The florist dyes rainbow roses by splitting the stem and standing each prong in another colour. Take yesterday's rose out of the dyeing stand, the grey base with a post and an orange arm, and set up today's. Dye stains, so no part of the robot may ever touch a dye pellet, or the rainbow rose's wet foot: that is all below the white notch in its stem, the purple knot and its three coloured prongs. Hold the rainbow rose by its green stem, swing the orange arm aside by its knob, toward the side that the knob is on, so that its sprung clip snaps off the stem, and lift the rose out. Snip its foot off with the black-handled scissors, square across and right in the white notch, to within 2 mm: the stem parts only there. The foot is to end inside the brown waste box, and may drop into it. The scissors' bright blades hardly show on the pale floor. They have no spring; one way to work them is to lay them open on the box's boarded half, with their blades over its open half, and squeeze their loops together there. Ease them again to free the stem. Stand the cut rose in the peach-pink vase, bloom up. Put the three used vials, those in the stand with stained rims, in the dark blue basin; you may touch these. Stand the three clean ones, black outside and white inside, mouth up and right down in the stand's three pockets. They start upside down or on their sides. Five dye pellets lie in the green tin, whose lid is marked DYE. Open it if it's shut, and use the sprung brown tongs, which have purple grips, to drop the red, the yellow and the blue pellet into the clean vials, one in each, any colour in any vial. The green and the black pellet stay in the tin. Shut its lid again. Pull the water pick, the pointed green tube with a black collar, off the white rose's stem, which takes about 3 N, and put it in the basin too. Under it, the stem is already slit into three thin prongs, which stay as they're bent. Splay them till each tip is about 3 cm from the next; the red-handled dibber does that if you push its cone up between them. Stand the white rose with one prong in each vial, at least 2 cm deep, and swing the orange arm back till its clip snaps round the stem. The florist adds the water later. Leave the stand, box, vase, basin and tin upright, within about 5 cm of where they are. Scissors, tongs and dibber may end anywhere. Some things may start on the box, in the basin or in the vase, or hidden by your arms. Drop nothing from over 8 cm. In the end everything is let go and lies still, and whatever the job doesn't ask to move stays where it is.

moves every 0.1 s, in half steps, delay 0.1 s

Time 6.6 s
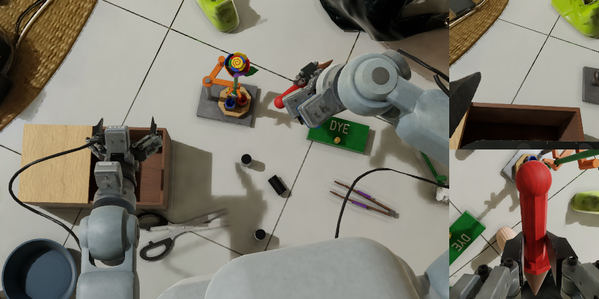C580 R534796328476594524445466576021e630732266 L451808321500558582600498502102e453754168

R475526478504466460490
R473556476502464460490e437496581
R480580483504468460490e436494575
R494614489503474464490
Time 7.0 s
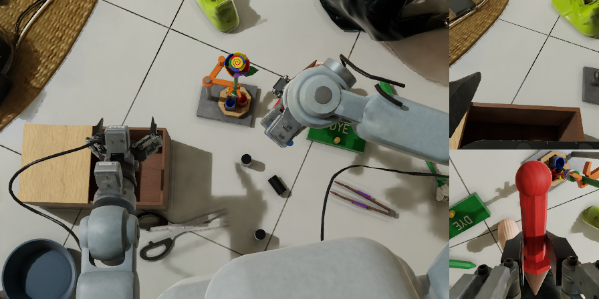C580 R530805324497597525422482560021e619734279 L451808321500558582600498502102e453754168

R494638489502478472490
R505652493501486478490
R507656491499488482490e445534502
R513632496498492486490e453524505
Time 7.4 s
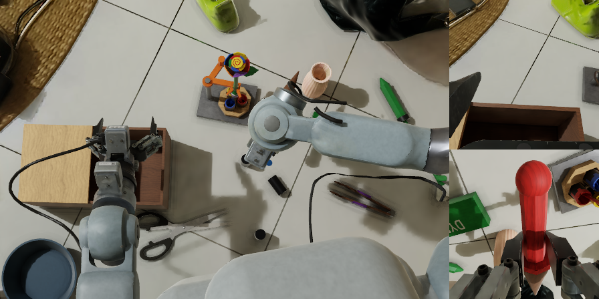C580 R527832322510596528412495547021e606740283 L451808321500558582600498502102e453754168

R514606500500494488490
R510582503501498492490
R509572497
R508560501
